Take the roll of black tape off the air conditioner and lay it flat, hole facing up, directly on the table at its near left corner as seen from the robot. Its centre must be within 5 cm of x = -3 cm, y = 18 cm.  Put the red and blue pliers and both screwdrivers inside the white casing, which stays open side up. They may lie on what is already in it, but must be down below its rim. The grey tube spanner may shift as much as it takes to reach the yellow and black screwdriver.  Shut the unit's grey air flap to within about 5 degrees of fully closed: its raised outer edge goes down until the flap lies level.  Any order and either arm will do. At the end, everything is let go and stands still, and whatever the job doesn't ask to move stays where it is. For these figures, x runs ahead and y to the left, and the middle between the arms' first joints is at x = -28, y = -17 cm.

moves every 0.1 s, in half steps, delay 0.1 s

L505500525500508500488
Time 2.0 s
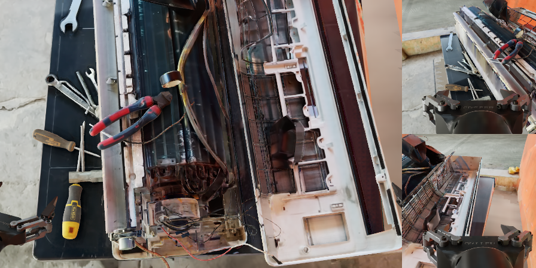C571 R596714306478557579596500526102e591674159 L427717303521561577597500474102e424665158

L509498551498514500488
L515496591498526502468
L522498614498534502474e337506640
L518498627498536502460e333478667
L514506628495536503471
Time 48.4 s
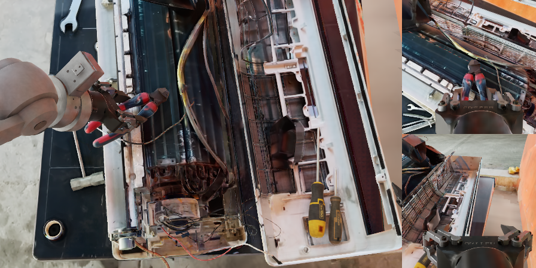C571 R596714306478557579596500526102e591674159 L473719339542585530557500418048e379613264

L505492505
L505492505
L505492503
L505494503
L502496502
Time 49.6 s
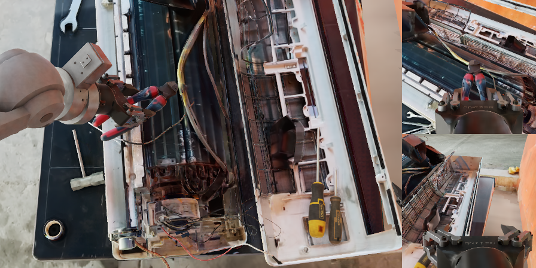C571 R596714306478557579596500526102e591674159 L481713342545584529555500417048e384610271

L607486541502510500490e576462599
L610500547502510500490
L614506546500510498490
L614504548502510500490
L617502551502510500490
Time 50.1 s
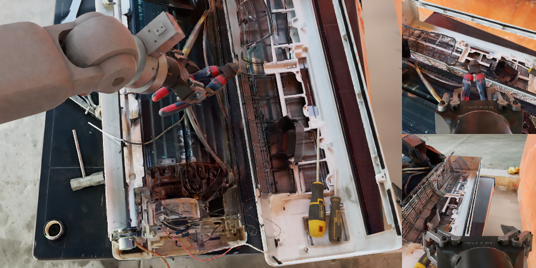C571 R596714306478557579596500526102e591674159 L512711352549583525546499411048e404606293

L617504551502508498490
L617504553502508498490
L617504551502508498490e611504555
L615514552502510498490e614512548
L609530553504510497490
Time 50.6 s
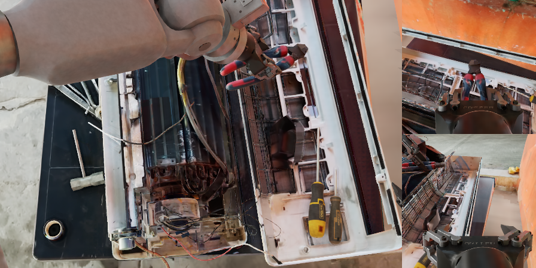C571 R596714306478557579596500526102e591674159 L541711361554582521537499407048e428608308

L585568546502510498490
L567594539502512498490
L528622529502508500490
L504634518502506500490e529612504
L490632510e516616497
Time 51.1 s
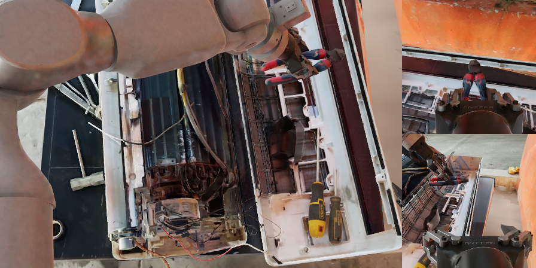C571 R596714306478557579596500526102e591674159 L560732368558580516526501403048e450623315

L497622507
L501590506
L495574505e514568487
L491552508e503556487
L496536503
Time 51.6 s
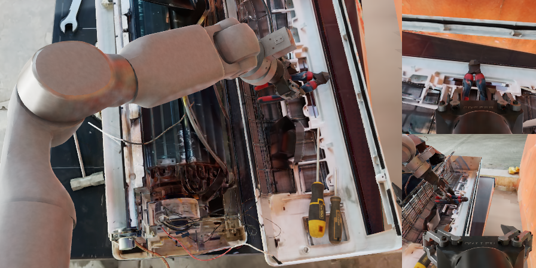C571 R596714306478557579596500526102e591674159 L559757369558580516525501403048e454644313

L499514504500500500514
L498508502500500500510
L496506501500500500508
L495508497
L495508497
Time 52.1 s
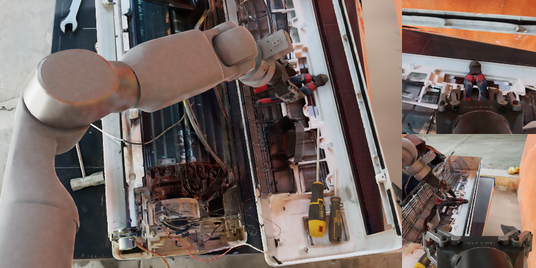C571 R596714306478557579596500526102e591674159 L559759370559579516525501403057e455648312

L495510497
L495508497
L497506496
L498504498
hold
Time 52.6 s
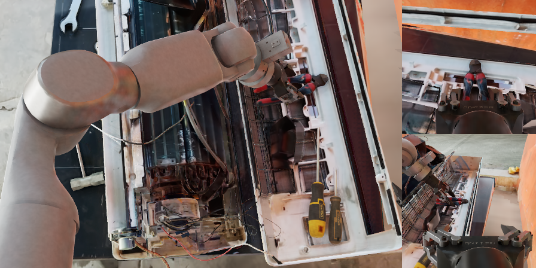C571 R596714306478557579596500526102e591674159 L559760370559579516525500403057e455648312

hold
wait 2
L500472500
L500446500
L500398502
L498372498e442444506
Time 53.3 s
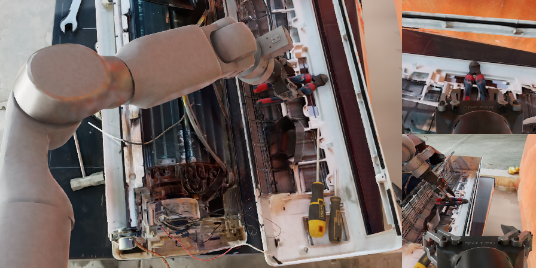C571 R596714306478557579596500526102e591674159 L558753369558580515526500403057e452644313

L495370495e441448500
L494384489
L494418489
L497442495
L499472496
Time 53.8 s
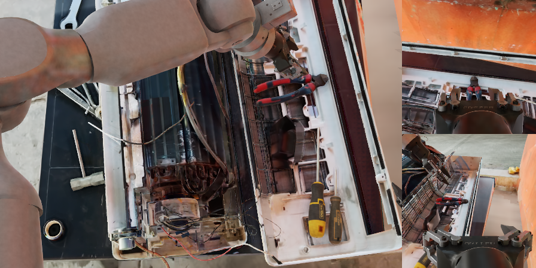C571 R596714306478557579596500526102e591674159 L555728368558580516525500403057e440632313

L502486502
L502494500
L502494500
L502494502
L500494502
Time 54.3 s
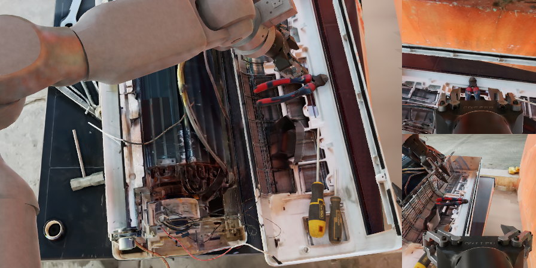C571 R596714306478557579596500526102e591674159 L554726368558580515525500403057e439630313

L500496502
hold
hold
hold
hold
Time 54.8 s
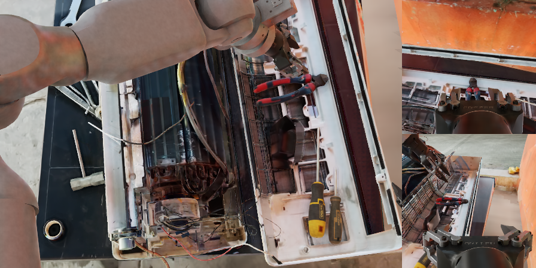C571 R596714306478557579596500526102e591674159 L554725368558580515525500403057e439630313

hold
hold
hold
hold
hold
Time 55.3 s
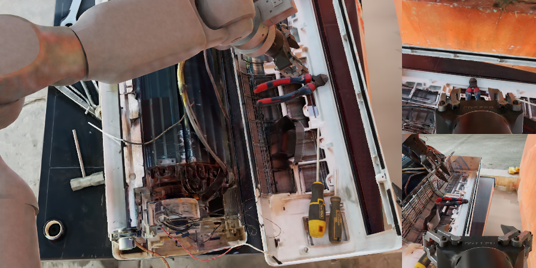C571 R596714306478557579596500526102e591674159 L554725368558580516525500403057e439630313

hold
hold
hold
hold
hold
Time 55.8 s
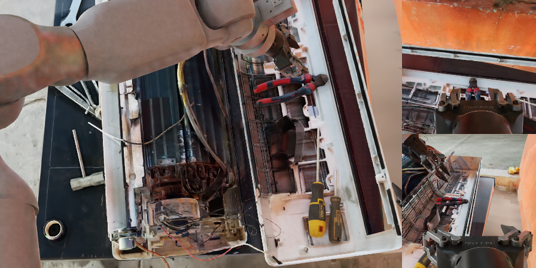C571 R596714306478557579596500526102e591674159 L554725368558580516525500403057e439630313

done
